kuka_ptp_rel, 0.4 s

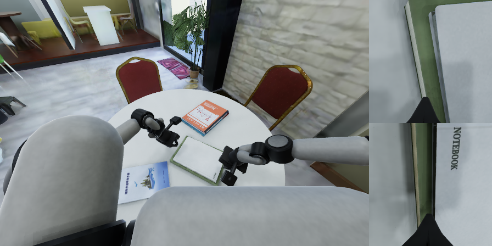R joints -50 68 -89 -126 -48 3 -42, 323 -111 49, 14 23 -96, 48 84 27, 0. L joints -12 47 -27 -121 53 69 -7, 436 105 49, 13 -47 -87, -60 -74 31, 0. Torso joints 580. Base. Camera 64 60 590, 69 0 -72, 0 -100 0

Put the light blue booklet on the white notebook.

R: PTP_REL {A1 -1.02, A2 -1.93, A3 -1.13, A4 -1.89, A5 -3.20, A6 0.01, A7 -1.55}
L: PTP_REL {A1 -2.89, A2 13.85, A3 -5.75, A4 -6.71, A5 -13.92, A6 -11.40, A7 -17.32}
